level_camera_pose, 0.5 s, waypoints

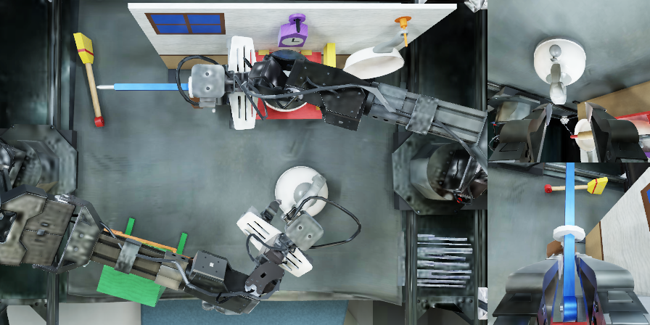R -50 671 156, -67 73 13, -2 -19 98, 13. L 108 717 -85, 42 75 50, -74 -3 67, 46. Camera 868, 2 100 2, 100 -2 0
R487668289433573513498481598013 L527679229542575550426497567046

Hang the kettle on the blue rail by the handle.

R487667289433573513498481598000 L531678226544571555422499563046
